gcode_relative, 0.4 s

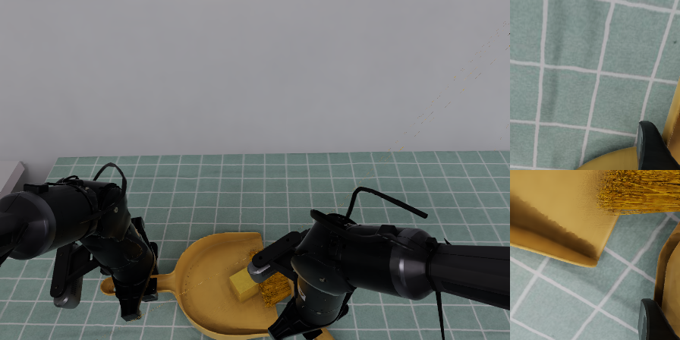R 249 -11 40, 7 -2 -100, 55 -83 6, 23. L 297 236 57, 9 -6 -99, 98 16 8, 28. Camera 32 58 591, 69 3 -73, 1 -100 -2

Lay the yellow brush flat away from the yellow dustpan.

T1 G91 G1 X4.9 Y31.3 Z2.2 A0.1 B-0.2 C4.4 S0.0
T2 G91 G1 X0.0 Y0.0 Z0.0 A0.0 B0.0 C0.0 S0.0
